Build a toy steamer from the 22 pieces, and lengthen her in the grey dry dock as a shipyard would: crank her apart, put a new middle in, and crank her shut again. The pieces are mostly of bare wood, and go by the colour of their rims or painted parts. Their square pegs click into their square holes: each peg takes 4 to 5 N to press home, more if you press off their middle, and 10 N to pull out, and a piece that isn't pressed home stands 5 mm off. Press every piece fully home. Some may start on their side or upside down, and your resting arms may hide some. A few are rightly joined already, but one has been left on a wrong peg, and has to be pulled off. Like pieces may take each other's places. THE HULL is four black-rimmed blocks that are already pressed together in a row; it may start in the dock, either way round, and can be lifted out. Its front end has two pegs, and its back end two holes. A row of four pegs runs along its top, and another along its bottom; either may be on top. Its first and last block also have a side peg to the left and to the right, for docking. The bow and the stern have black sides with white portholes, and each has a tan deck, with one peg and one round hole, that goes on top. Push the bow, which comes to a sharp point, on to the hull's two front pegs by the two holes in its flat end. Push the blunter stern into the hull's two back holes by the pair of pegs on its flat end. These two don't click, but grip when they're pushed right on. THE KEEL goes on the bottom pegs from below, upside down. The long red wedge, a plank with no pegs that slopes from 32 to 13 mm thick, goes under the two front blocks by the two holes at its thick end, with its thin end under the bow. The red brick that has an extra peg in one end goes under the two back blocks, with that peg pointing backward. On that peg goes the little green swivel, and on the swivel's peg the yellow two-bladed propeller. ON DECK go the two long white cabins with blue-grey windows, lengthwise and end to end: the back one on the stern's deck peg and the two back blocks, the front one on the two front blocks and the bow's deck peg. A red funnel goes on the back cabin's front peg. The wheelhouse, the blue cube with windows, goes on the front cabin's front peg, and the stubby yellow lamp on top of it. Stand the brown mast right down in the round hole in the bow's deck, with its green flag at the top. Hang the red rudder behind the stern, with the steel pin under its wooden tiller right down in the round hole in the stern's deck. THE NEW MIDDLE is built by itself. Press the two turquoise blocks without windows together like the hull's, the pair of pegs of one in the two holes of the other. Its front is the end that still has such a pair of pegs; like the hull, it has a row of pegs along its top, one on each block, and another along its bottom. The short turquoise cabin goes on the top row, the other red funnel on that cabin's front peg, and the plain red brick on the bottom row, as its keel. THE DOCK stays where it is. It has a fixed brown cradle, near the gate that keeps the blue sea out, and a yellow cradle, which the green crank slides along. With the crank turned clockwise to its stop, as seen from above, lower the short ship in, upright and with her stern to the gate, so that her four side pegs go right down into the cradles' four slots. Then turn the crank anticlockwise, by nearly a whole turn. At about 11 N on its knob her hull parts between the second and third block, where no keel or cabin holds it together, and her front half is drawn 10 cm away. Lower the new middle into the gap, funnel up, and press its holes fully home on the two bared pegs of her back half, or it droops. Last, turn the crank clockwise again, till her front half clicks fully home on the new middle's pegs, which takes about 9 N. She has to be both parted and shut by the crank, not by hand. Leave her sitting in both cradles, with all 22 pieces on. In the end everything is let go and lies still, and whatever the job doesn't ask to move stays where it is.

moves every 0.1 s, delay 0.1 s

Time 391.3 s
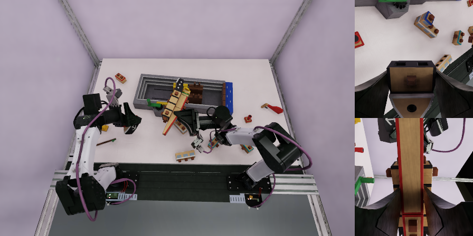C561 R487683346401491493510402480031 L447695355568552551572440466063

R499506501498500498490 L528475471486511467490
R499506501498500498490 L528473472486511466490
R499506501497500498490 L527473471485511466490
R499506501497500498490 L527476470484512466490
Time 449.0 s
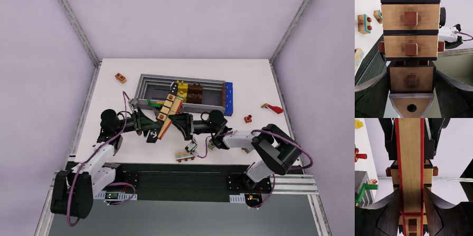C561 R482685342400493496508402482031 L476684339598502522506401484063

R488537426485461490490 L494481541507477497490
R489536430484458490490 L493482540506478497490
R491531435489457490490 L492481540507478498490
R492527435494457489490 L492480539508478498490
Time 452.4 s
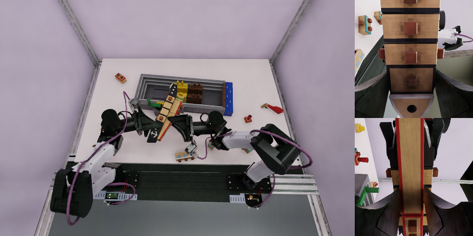C561 R481686341400493494508402483031 L476685340597503523506401486063

R499499499 L485502487500501500511
L486502487500501500510
L484503487499501500512
R502499502 L486504488497501501512
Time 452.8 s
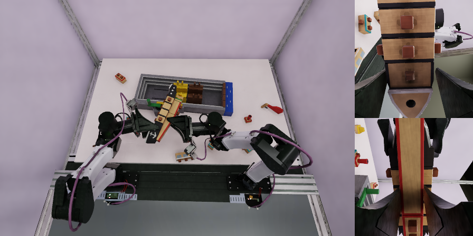C561 R480686340400493494508402483031 L473684337597501523505402482076

R502499501 L485506488496501501509
R502499501 L486505488496501501500
L488506489496502500500
L490507491495502500500
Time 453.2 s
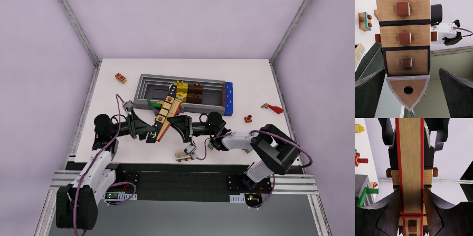C561 R480686340400493494508402483031 L470684335597502524506402482085

L490506491495502500500
L490504491496501500500
L490503491496501500500
L493504493496501500500
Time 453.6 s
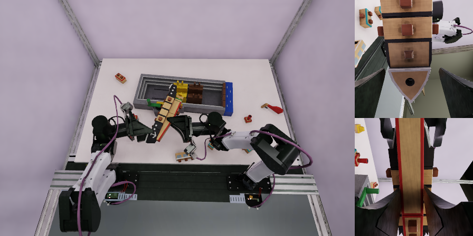C561 R480686340400493494508402483031 L468684333597502523506402482085

L495505495495501500500
L496505496496501500500
L496505497496501500500
L496504498496500500500
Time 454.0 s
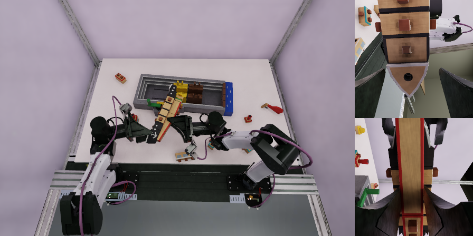C561 R481686340401493493508402484031 L467684332597502522506402482085

L496504498497500500500
L496504499497500500500
L496504499
L496504499
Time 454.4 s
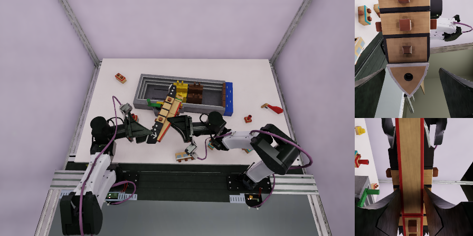C561 R481686340401493493508402484031 L467684332597502522506402482085

L496504499
L496504499
L496504499
L497503498
L498502498
L499501498
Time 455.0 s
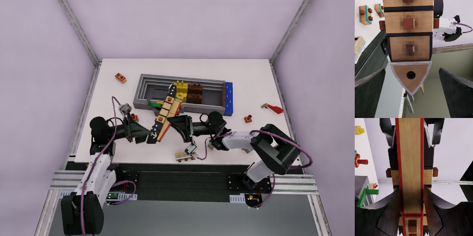C561 R481685340401492493509402484031 L467685332597502522506401484085

hold
hold
hold
hold
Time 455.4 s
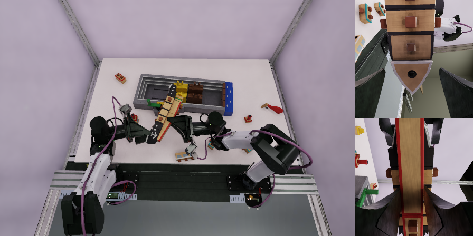C561 R481685340401492493509402484031 L466685332598502522506401485085

hold
hold
hold
hold
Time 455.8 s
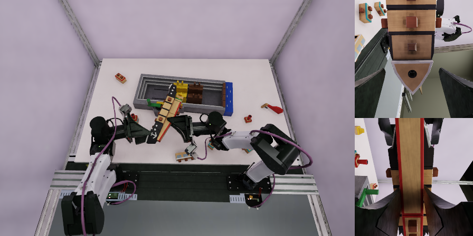C561 R481685340401492493509402484031 L466685332597502522506401485085

L493495506500495500500
L486489511500491500500
L476484519500485500500
L470479523501481500500
L478480518501487500500
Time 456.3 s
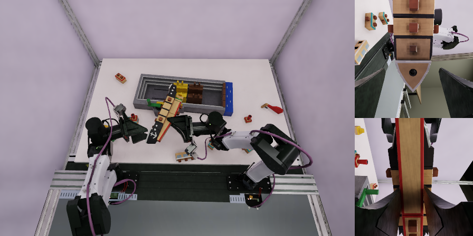C561 R481685340401492493509402484031 L460683337593502537508401487085

L477488518501486500500
L475495520500485500500
L472502522501483500500
L471508523501483500500
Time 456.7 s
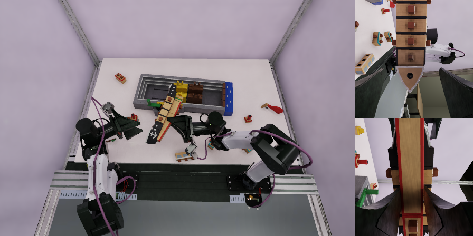C561 R481685340401492493509402484031 L451682343585502553510401488085

L480510517501488501500
L485509513501491500500
L492503508502495501500
L496501506502496501500
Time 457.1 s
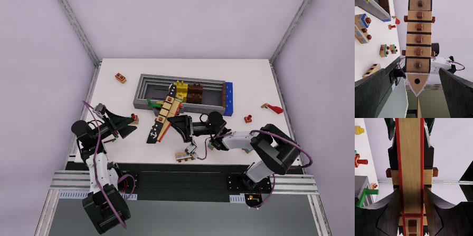C561 R481685340401492493509402484031 L445685346580502560511401490085

L498498505501497501500
L498498505
R498500498495503501490 L498498504
R497499496491506502490 L498498505
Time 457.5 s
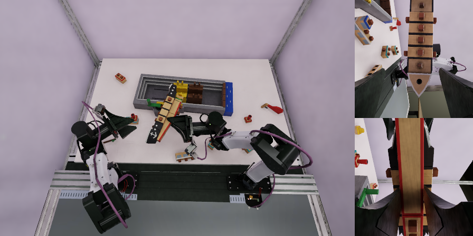C561 R481685340401492493509402484031 L445686346579502561511401489085

R496499494484510503490 L498497505
R496499489480513504490 L498497505
R498499488477515506490 L498497505
R501496490477516507490 L498497505
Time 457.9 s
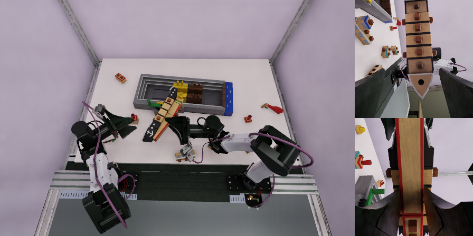C561 R478685338401490505509400498031 L445686346579502561511401489085

R502496494476518508490 L498497505
R503496497475518509490 L498497504
R504498497475518510490 L499497503
R505499496475518510490 L500497502
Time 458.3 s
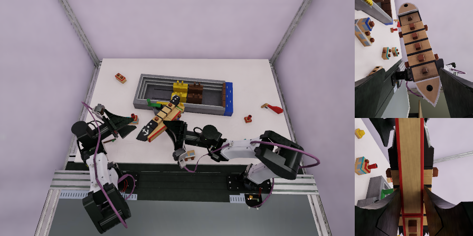C561 R475684335403487522517403517031 L445686347578503562511401490085

R507500499481514508490 L500497501
R507498498482513509490 L500497501
R506497498482513510490 L500497501
R505496497485510509490 L500497501
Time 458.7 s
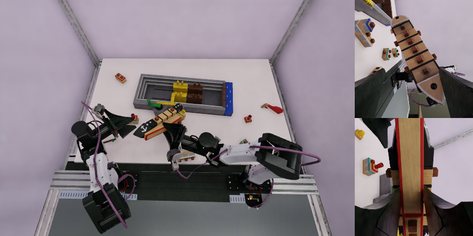C561 R475685335408486538526408530031 L445686348578503563511401490085

R503494494485509510490 L500497501
R502493495485509510490 L500497500
R501492496487508510490 L500497500
R499490495490506509490 L500497500
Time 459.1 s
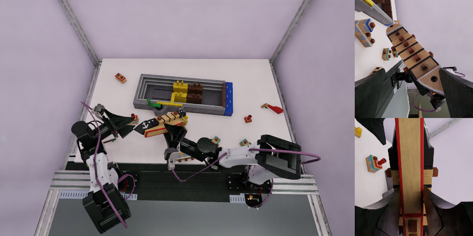C561 R475685333413487548535415539031 L445686348578503563511401490085

R499489497494503507490 L500497500
R498489498496501505490 L500497500
R497490497498500504490 L500497500
R496490496499498504490 L500497500
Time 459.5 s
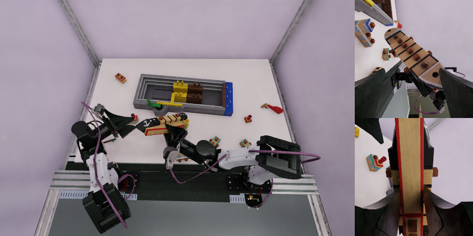C561 R476685334416486553539418541031 L445686348578503563511401490085

R496490495499498503490 L500497500
R495490495500497503490 L500497500
R495490494500497503490 L500497500
R495490494500497503490 L500497500
R495489494500497503490 L501498500
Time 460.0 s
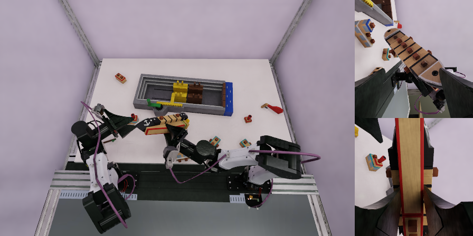C561 R476685334416486553540418541031 L445685348578503563512401489085

R495490494500497503490
R495490494500497503490
R495490494500497503490
R495489494500497503490
R495490494500497503490 L506497512498501499500
R495490495500497503490 L511494524495502498500
R496492495500497502490 L518492536491503498500
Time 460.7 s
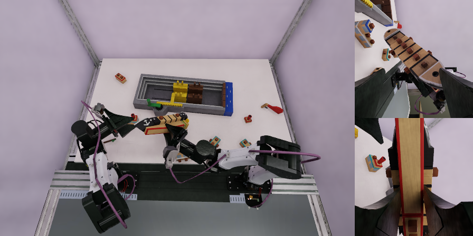C561 R476684334416486553540418541031 L446685349579503561511401491085

R496492495500497502490 L519492543489501498500
R496492495500498502490 L518493542489499499500
R496492495500498502490 L521496540487499500500
R496492495500498502490 L525497537484500500500
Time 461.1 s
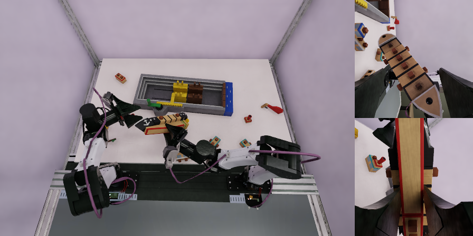C561 R475684334416486553540418541031 L453683361583509555510400502085

R497493495500498502490 L524499531484500500500
R497493495500498502490 L526503522481502502500
R497493496500498502490 L528506513478503504500
R497493496500498502490 L528507499476506507500
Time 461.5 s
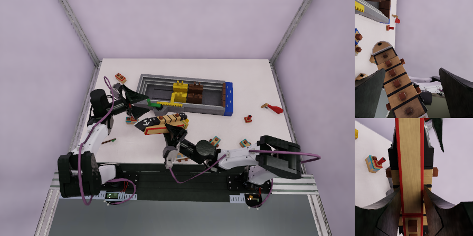C561 R475684334416486553540418541031 L462681370584519550512402516085

R497493495500498502490 L526511486475507509500
R497493495500498502490 L517516473476508511500
R497493496500498502490 L512519466477508511500
R497493496500498502490 L506519463480508511500
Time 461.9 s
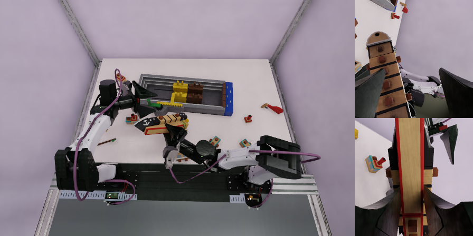C561 R475684334416486553540418541031 L469682366586534538522408532085

R497493496500498502490 L503516463483508510500
R497493496500498502490 L501512464486507508500
R497493496500498502490 L500508467489507507500
R497493496 L500505472492506505500
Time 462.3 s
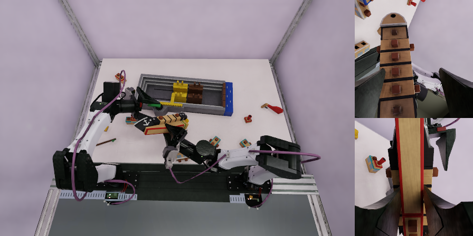C561 R475684333416485553540418541031 L470686357584547527533416544085

R498494496 L500501476494505504500
R499496497 L500500479496505503500
R500498498 L500499481497504502500
R500498499 L500499482497504502500
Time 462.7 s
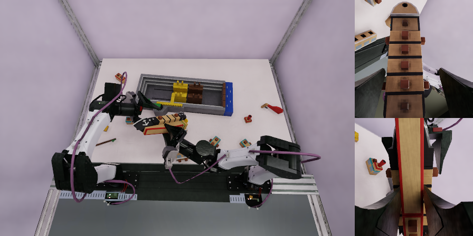C561 R475683333416485552541419542031 L469688352583552521538420547085

R500498499 L500498485498504502500
R500498499 L500498486498504502500
R500498499 L500497486498504501500
R500498499 L501498488498503501500
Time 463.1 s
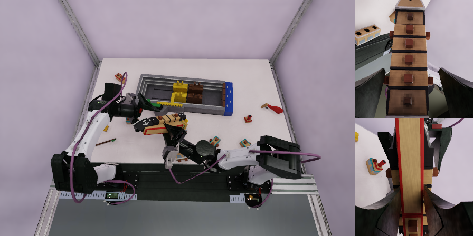C561 R475683333416485552541419542031 L469688349582554518541422548085

R500498499 L501499491
R500498499 L502498493
R500498499 L502497495
R500498499 L502497495
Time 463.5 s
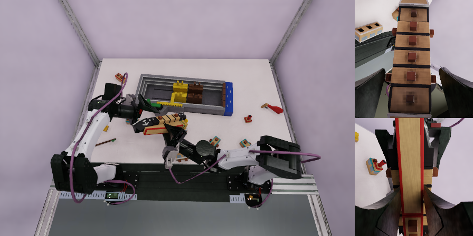C561 R475683333416485552541419542031 L469688348582555517542423548085

R500498499 L502497495
L502497495
L502497495
L502497495
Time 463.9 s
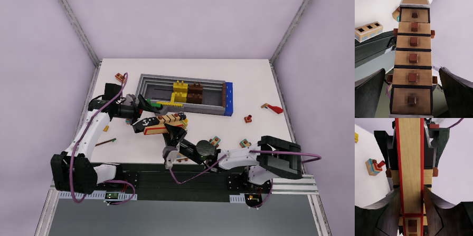C561 R475682333416484552541419542031 L469688348582555517542423548085

L502497495
L502497496
L501497497
L501498498
hold
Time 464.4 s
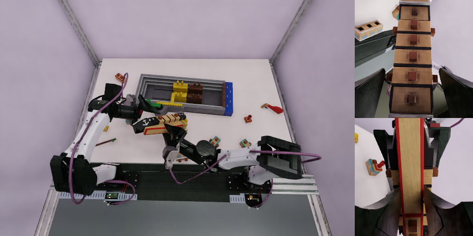C561 R475682333416484552541419542031 L469688347582555516542423548085

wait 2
L501499501502501498500
L502500503503501496500
L503500503503501496500
L503500503503502496500
L502501501501502497500
